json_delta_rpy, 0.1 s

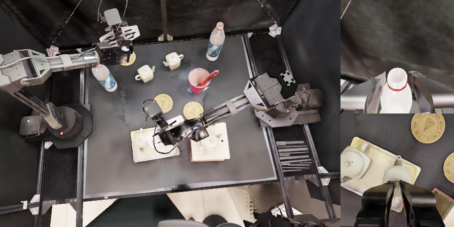R -91 50 128, 30 16 -94, 49 -87 1, 6. L 348 202 237, 90 23 -37, 26 -97 2, 35. Camera -273 28 933, 30 -2 -95, -10 -100 -1

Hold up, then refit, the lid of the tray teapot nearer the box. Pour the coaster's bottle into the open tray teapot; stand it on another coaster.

{"right": {"grip": 0.00}, "left": {"position": {"x": 0.2, "y": -0.3, "z": 0.5}, "rotation": {"roll": -0.1, "pitch": 0.0, "yaw": -0.1}, "grip": 0.00}}
